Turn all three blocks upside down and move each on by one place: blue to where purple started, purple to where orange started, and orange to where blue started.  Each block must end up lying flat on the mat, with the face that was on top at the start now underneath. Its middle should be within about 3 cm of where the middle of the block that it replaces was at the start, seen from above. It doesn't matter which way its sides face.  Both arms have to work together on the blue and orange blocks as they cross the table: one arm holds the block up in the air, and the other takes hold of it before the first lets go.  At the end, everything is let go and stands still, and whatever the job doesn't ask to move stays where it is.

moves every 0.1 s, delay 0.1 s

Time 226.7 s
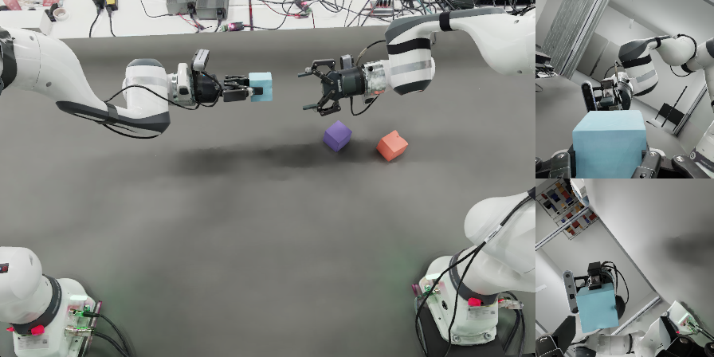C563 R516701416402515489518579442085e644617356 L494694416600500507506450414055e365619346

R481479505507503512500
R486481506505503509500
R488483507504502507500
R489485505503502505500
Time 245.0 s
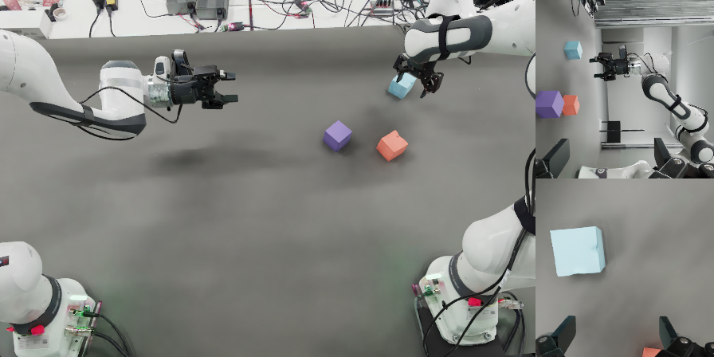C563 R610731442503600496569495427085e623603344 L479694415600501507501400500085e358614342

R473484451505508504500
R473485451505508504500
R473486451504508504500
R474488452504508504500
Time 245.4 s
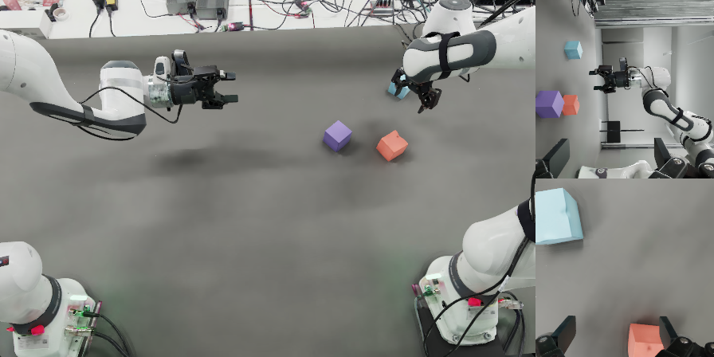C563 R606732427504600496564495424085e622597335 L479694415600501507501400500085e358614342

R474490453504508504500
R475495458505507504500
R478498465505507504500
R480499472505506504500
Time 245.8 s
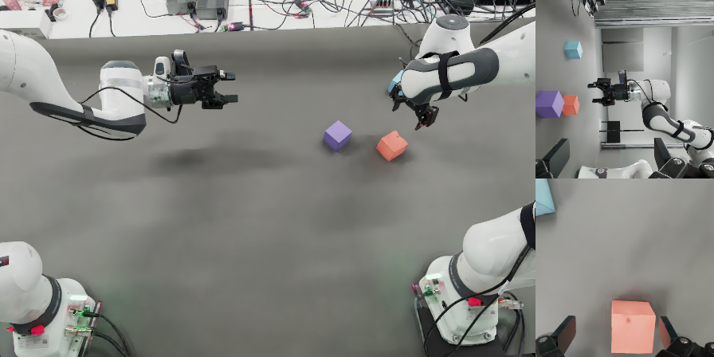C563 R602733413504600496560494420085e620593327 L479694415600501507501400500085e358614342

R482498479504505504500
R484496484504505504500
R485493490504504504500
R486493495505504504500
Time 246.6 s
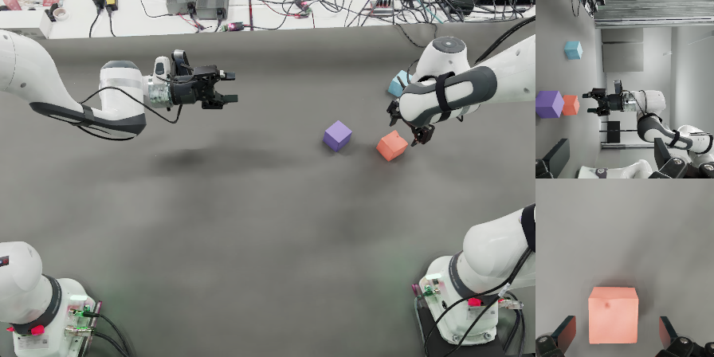C563 R600738404503600497557495418085e620592324 L479694415600501507501400500085e358614342

R487497502504503504500
R487496503504502503500
R488495504503502503500
R488494505503502503500
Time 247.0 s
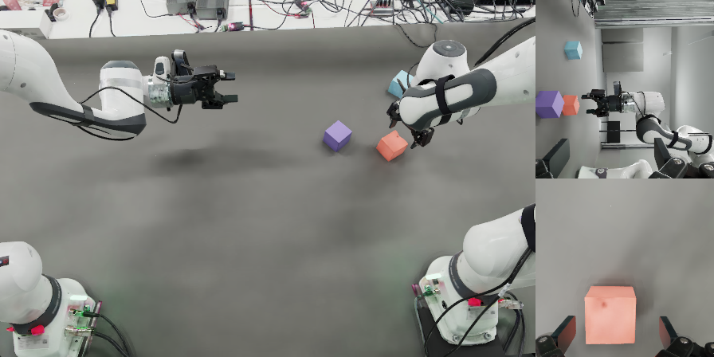C563 R600739403503600497557496418085e620592324 L479694415600501507501400500085e358614342

R488494505503502503500
R489494505503502503500
R489494505503502503500
R490494505503502503500
R491494504503502503500
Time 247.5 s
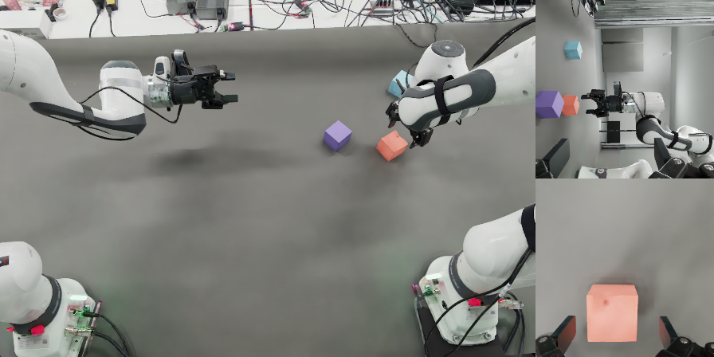C563 R599739403503600498557496418085e620592324 L479694415600501507501400500085e358614342

R492494504503502503500
R492495503502502503500
R493495503502502503500
R493495503502502503500
R493495503502502503500
R493495503502502503500
R493495503502502503500
R493495503502502503500
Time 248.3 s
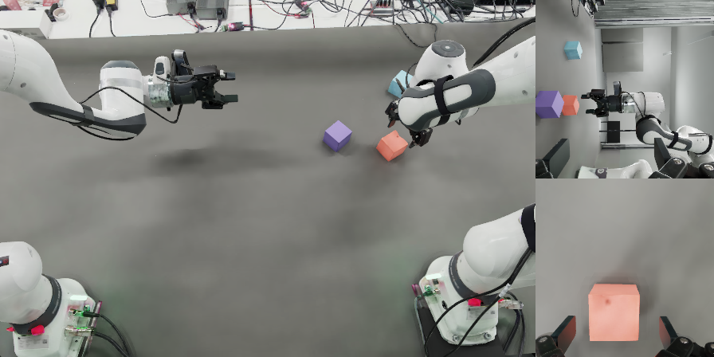C563 R599739404503600498556497417085e620592324 L479694415600500507500400500085e358614342

R493495503502502503500
R494495502
R497495501
R500496500
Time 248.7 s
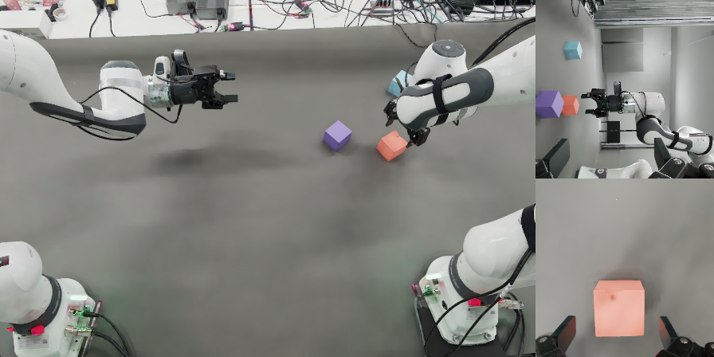C563 R597739404500600499554499416085e619592324 L479694415600500507500400500085e358614342

R502496500
R503496500
R503496500
R503496500
R502496500
R501496499
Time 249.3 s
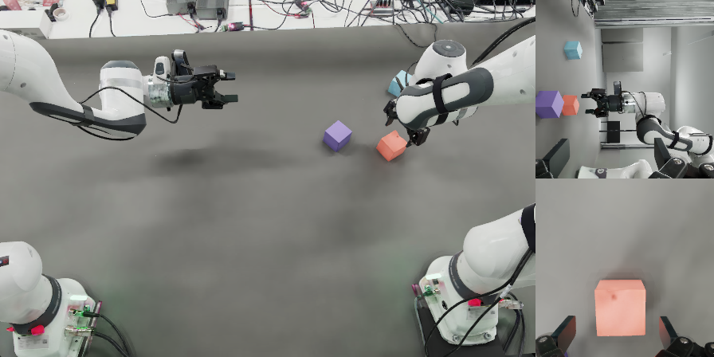C563 R597739405500600499554499416085e619592324 L479694415600500507500400500085e358614342

R500497499
R500498498
R501499498
R501499498
R501499498
R500499498
R500499498
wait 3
R500507499
R499514498
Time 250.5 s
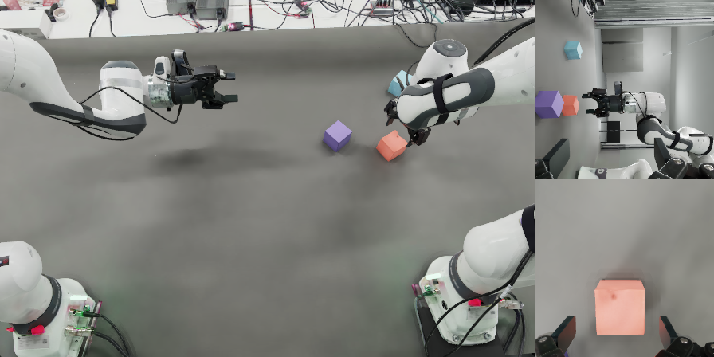C563 R597738404500600500555500416085e619592323 L479694415600500507500400500085e358614342

R499522498
R499527499
R499530502
R499530504
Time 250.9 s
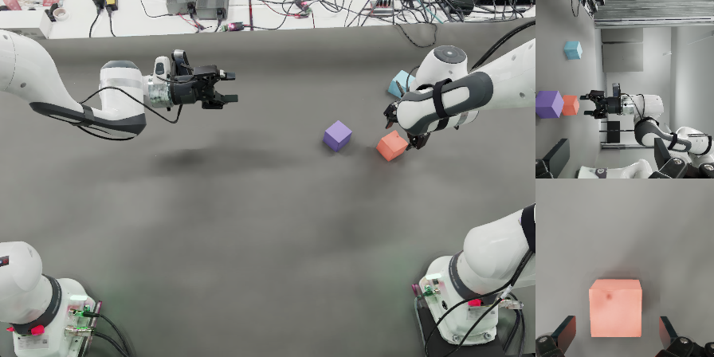C563 R597741403499600501555501416085e619592324 L479694415600500507500400500085e358614342

R499527505
R500521505
R500518506
R500517507
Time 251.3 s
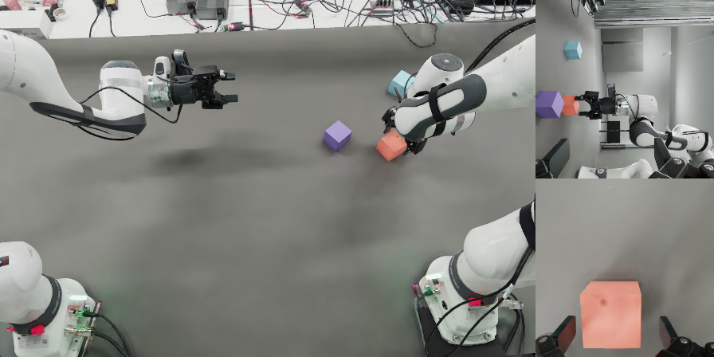C563 R597746402499600500554501416085e619594328 L479694415600500507500400500085e358614342

R500517507
R500519507
R500518507
R500516507500498498460
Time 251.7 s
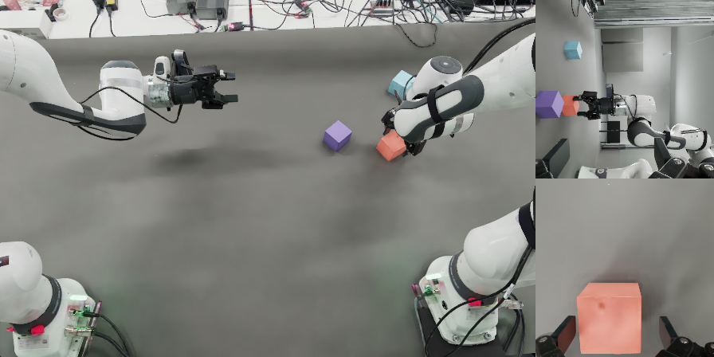C563 R597748402498600500554501416085e619595330 L479694415600500507500400500085e358614342

R500514507500499498460
R500511508499499498460
R500510507499499498460
R500510507499499498460
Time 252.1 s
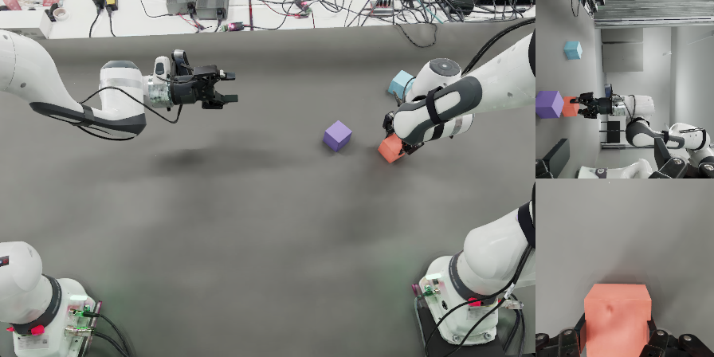C563 R597750402498600501555502416057e618595331 L479694415600500507500400500085e358614342

R500510506499499498460
R500510506499499498460
R500510506
R500510506
R500510506
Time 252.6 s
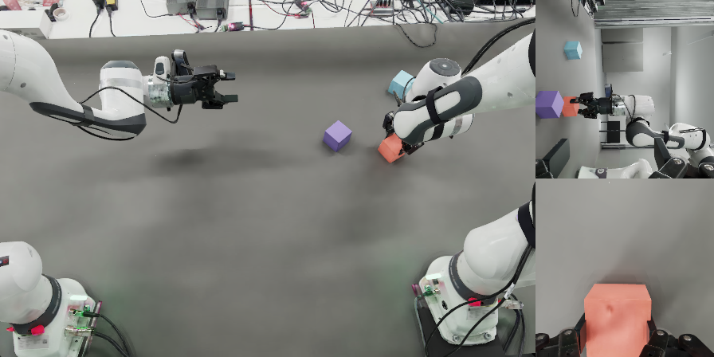C563 R597750402498600501555501417057e618595331 L479694415600500507500400500085e358614342

R500510506
R500508506
R500508506
R500508506
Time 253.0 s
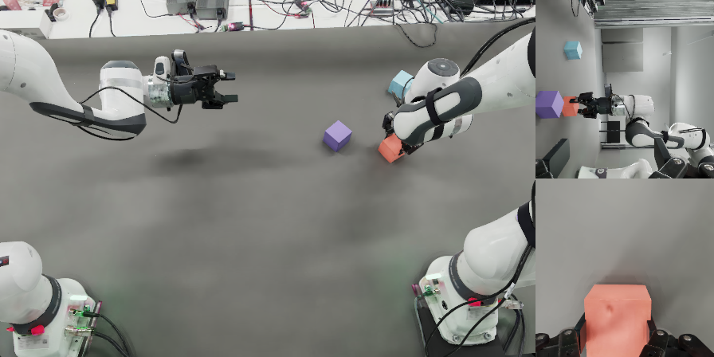C563 R597750402499600501556501417057e618595332 L479694415600500507500400500085e358614342

R500508505
R500508505
R500508505
R500508505
R500508505
R500508505
R500508505
R500508505
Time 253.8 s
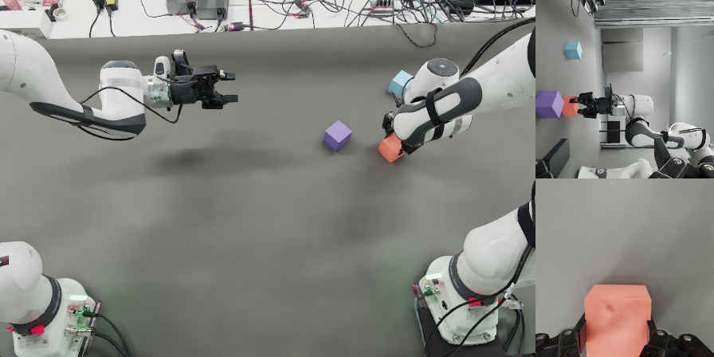C563 R597750403500600501556501417057e618595332 L479694415600500507500400500085e358614342

R500508505
R500508505
R499497505
R499485505
R493464505498501502490
R487445503497502504490
R471432502496503512490
R458427500495504518490
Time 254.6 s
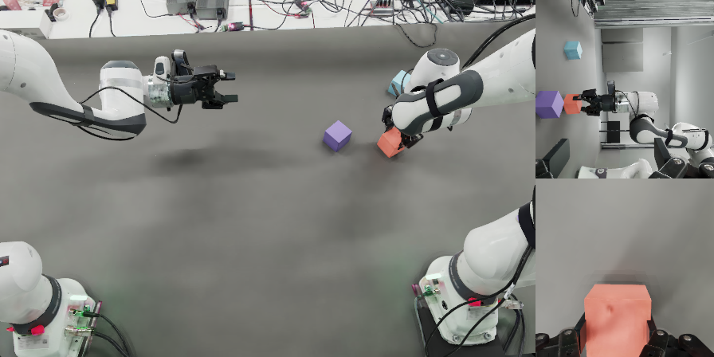C563 R595744406498600499554500416057e618594329 L479694415600500507500400500085e358614342

R454438499495503520490
R454452499494503520490
R460466498495503518490
R458475500494503519490
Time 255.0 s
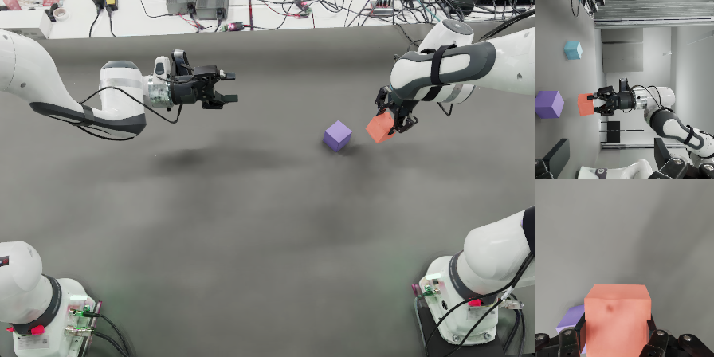C563 R582727407480598494548505413057e618591320 L479694415600500507500400500085e358614342

R455477501494503521490
R458480502495502519490
R456481504495502520490
R453482505495503521490
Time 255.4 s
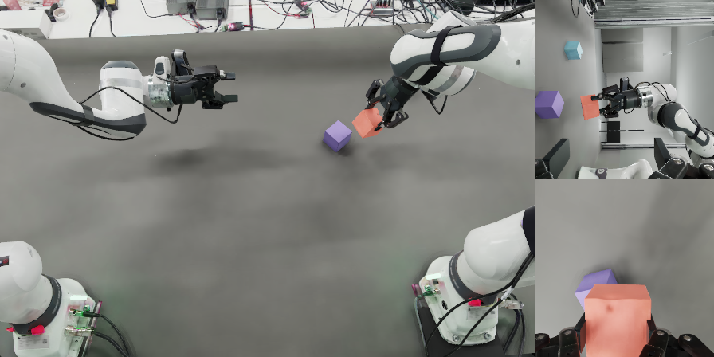C563 R571721407464593490543507410057e618591320 L479694415600501507500400500085e358614342

R456484505495502519490
R454483507495503520490
R451481508495503522490
R456482507495503520490
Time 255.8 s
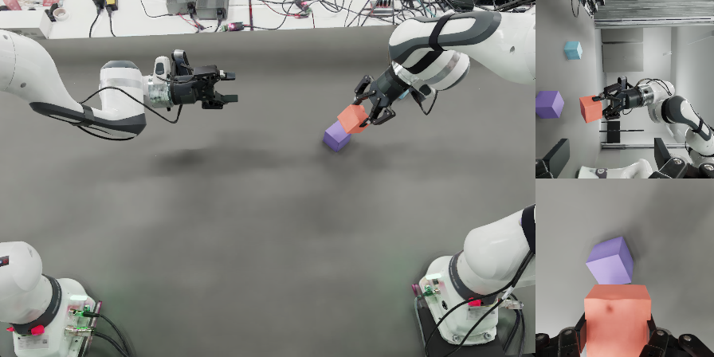C563 R559718408449585487537509408057e617592323 L479694415600501507500400500085e358614342

R455481508496503521490
R452479509495503522490
R456479508496503520490
R455478509496503521490
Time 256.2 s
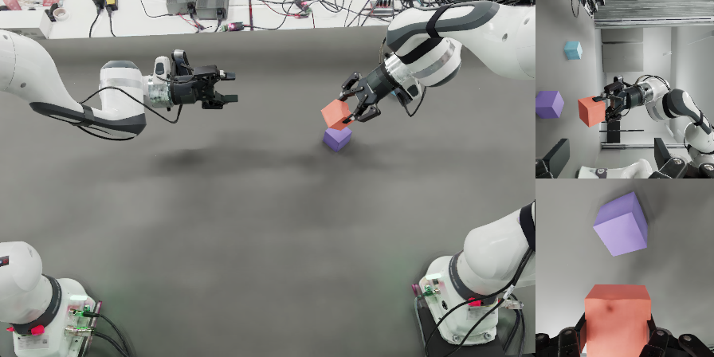C563 R547714409434574485531508405057e617594327 L479694415600501507500400500085e358614342

R453477510496504522490
R457478509497503521490
R456478510497504522490
R454476511497504523490
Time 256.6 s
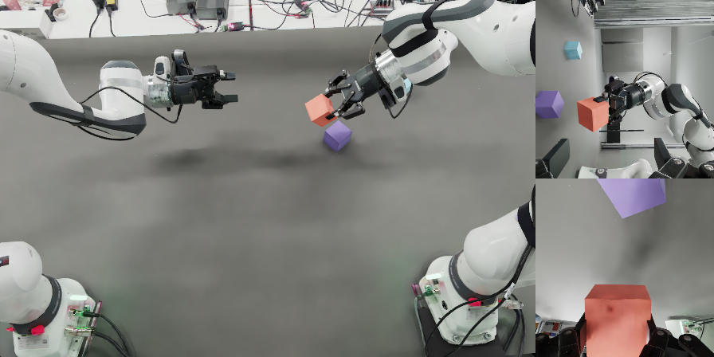C563 R535710410422561484526507404057e616596332 L479694415600501507501400500085e358614342

R458477510497504521490
R457476511497504522490
R455474512497505523490
R459475511498505521490
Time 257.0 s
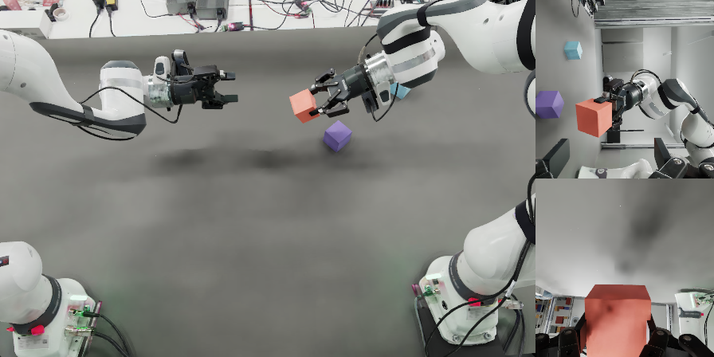C563 R523706411412546484520506402057e614598337 L479694415600501507501400500085e358614342

R458475512497505522490
R456473512497505523490
R460474512498505521490
R463476513498505520490
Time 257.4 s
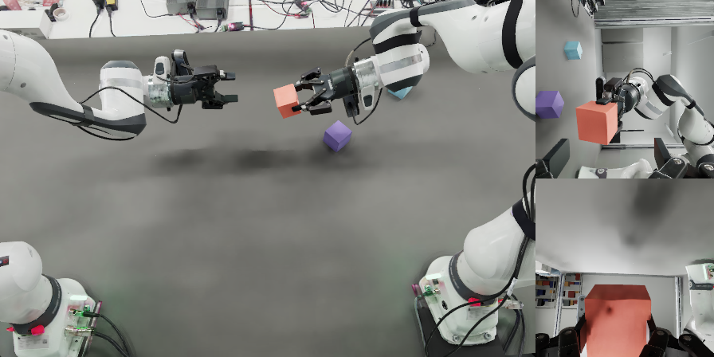C563 R511702412405529486515503401057e613602342 L479694415600501507501400500085e358614342

R467477513498505518490
R471477512499505517490
R475478511500505515490
R479479510500504513490
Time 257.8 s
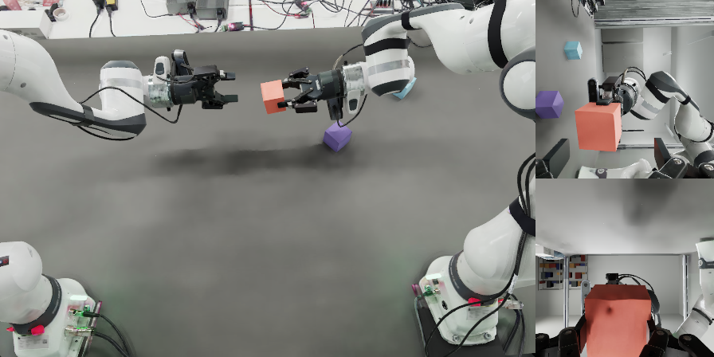C563 R502700413402516489512500401057e612606347 L479694415600501507501400500085e358614342

R484480509501504511490
R486481508501503510490
R487481508502503510490
R487481507501504510490
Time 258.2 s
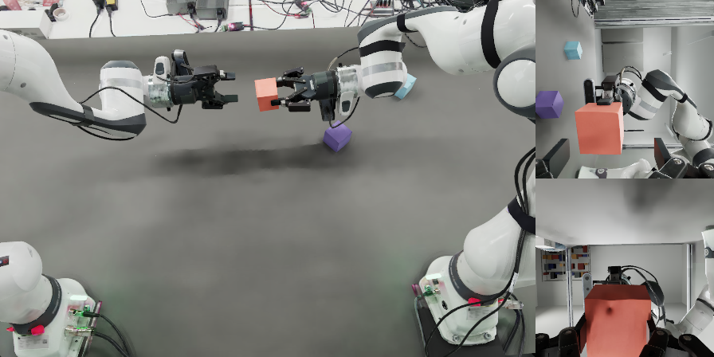C563 R498698414401510490510498401057e611608350 L479694415600501507501400500085e358614342

R486481507501504510490
R486482507501504509490
R489483507502503508490
R492484507502503507490
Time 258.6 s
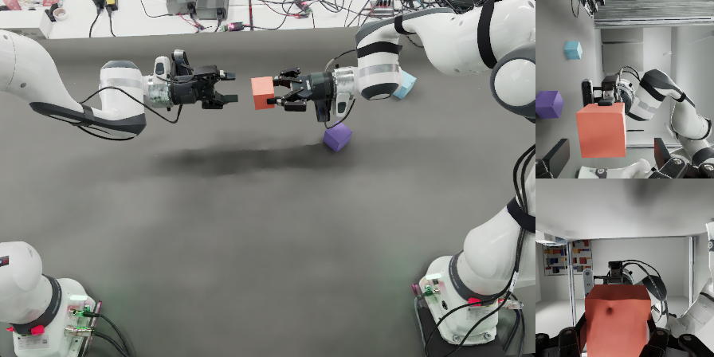C563 R495697414401506491509497400057e611609351 L479694415600501507501400500085e358614342

R494484506502503506490
R495484506502503506490
R495484505503503506490
R495484505503503506490
R495485505502503506490
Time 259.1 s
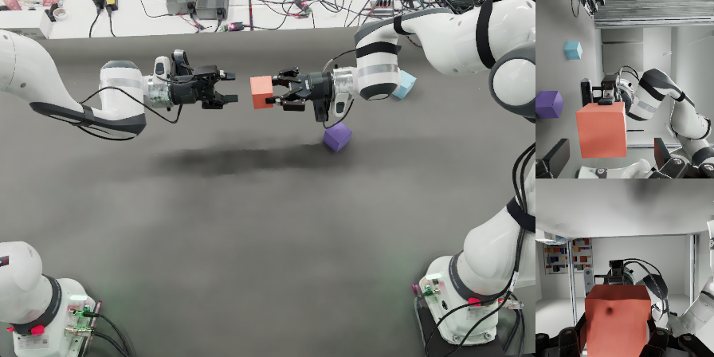C563 R495697414401505491509497400057e611610351 L479694415600501507501400500085e358614342

R495485505502502506490
R495485505502502506490
R495485505502502505490
R496485505502503505490
R496485504502502505490
R496485504502502505490
R496485504502502505490
R496485504502502505490
R496485504502502505490
R497487504502503505490
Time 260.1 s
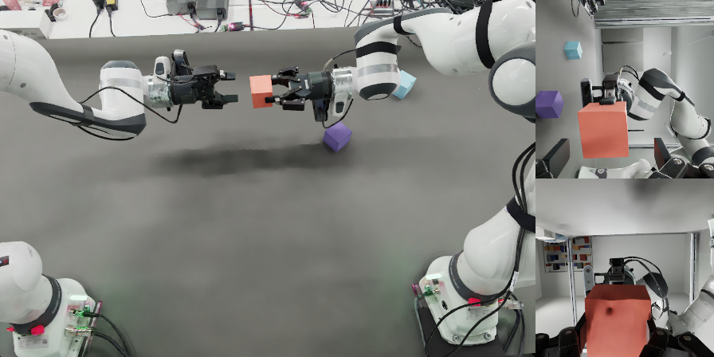C563 R494696415400504491509498400057e611610352 L479694415600501507501400500085e358614342

R499491503502502503490
R501495502
R502497501
R502498501
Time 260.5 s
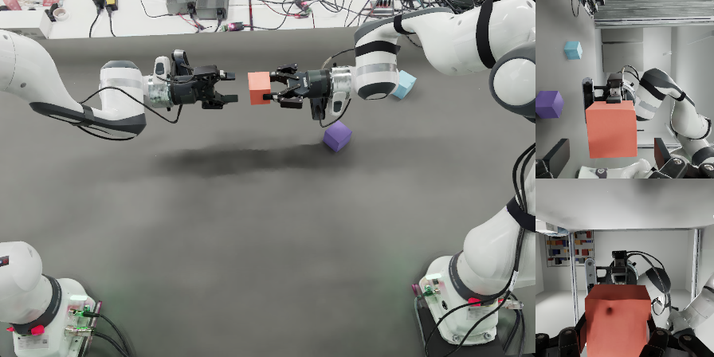C563 R493694415400501493507499400057e611610352 L479694415600501507501400500085e358614342

R501498501
R501498501
R501498501
R501498501
R501498501
R501498501
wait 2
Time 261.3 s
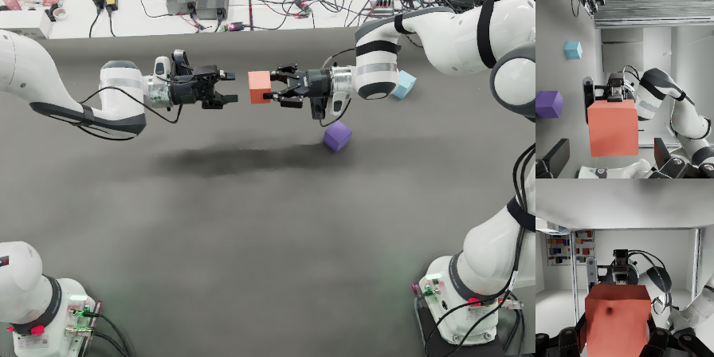C563 R493693416400501493507500400057e611610352 L479694415600501507501400500085e358614342

hold
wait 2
L508501503500500501500
L515501505500501503500
L523502505
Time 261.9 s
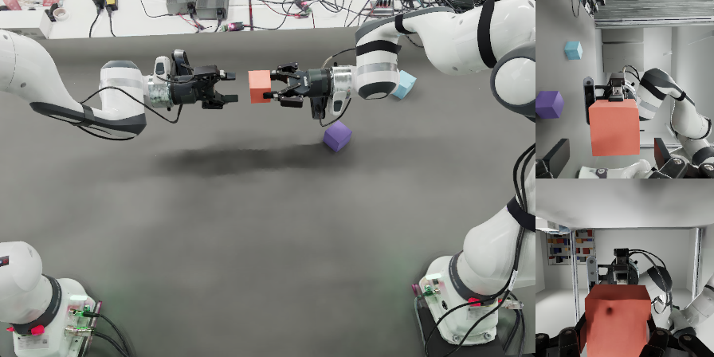C563 R493693416400501493507500400057e611610352 L480694415600501507501400500085e358614342

L528501504
L528502503
L525502503
L520502504
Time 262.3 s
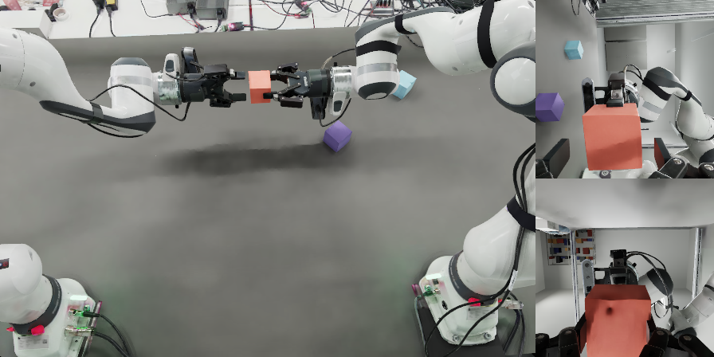C563 R493693416400500493507500400057e611610352 L486694416600503505503400498085e361616344

L513501504497499500500
L511501504497499500500
L511500503497499500500
L512499503
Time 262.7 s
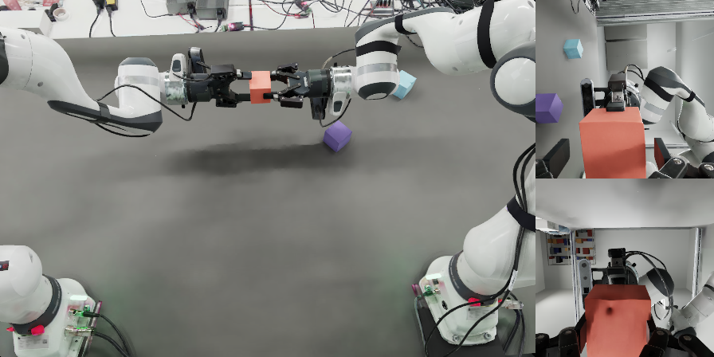C563 R493693416400500493507500400057e611610352 L490695416600503505503400498085e362618345

L514499503
L514499503
L511500503497499500460
L508500503497499499460
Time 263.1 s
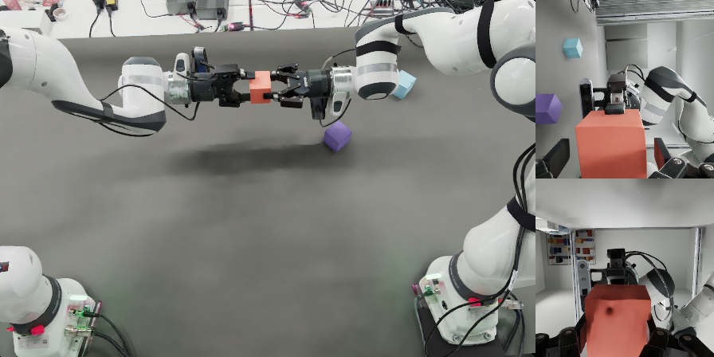C563 R493693416400500493507500400057e611610352 L492695417600504505504400498085e364618346

L506499503497498499460
L504499503498498500460
L504499502498498500460
L504499502498498500460
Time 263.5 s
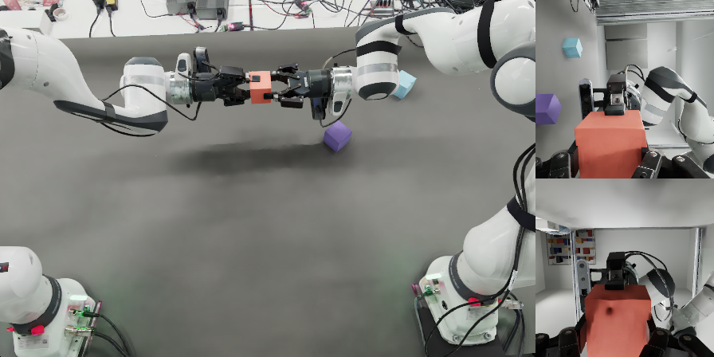C563 R493693416400500493507500400057e611610352 L493695417600503505503400499055e364619346

L504499502498498500460
L504499502
L504499502
L504499502
L504499502
R499499499 L503499501
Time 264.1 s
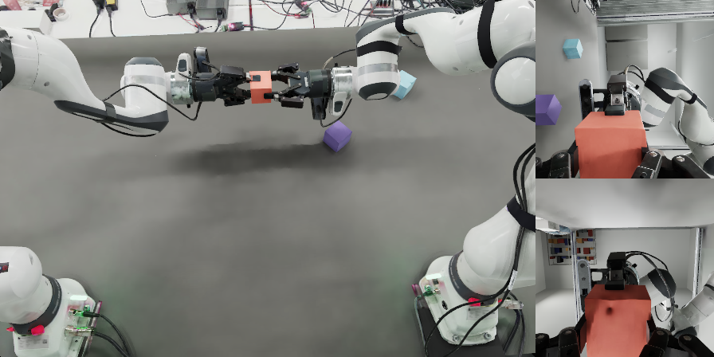C563 R494694416400500494506500400057e611610352 L493695417600503506504400499055e364619346

R498499498 L502499500
R497499497 L502499500
R497499497 L501499500
R497499497 L501499500
R497499497 L501499500
R497499497 L501499500
R497499497 L501498500
R497499497 L501499500
R497499497 L501499500
R497499497 L501498499
R497499497 L501498499
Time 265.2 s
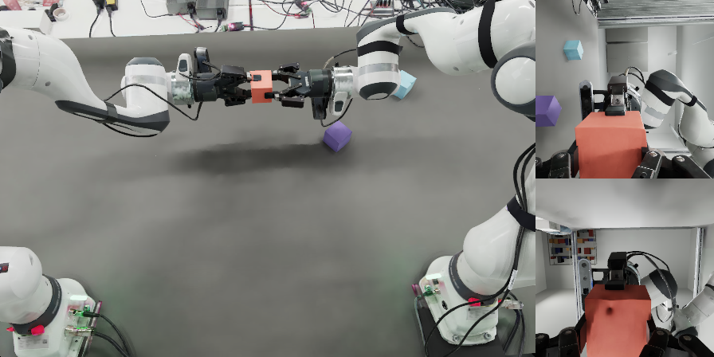C563 R494694416400500494506500400057e611610352 L494695417600503507503400500055e364619346

R497499497 L501498499
R498499497500499500529
R498499497500499500529 L501498499
R498499497500499500529 L501498499
R499500498500500500523
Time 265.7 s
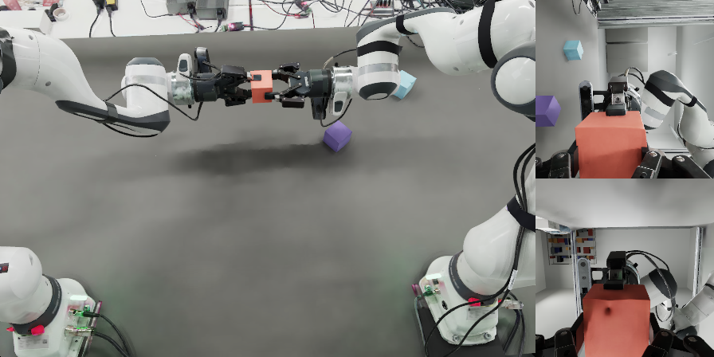C563 R493693415400500493507500400068e611610352 L494695417600503507503400501055e365619346

R515502503500501499511 L488499500
R529502506 L476499501
R541505505502501495500 L461500501500501502490
R550508503503499490500 L450500499500501504490
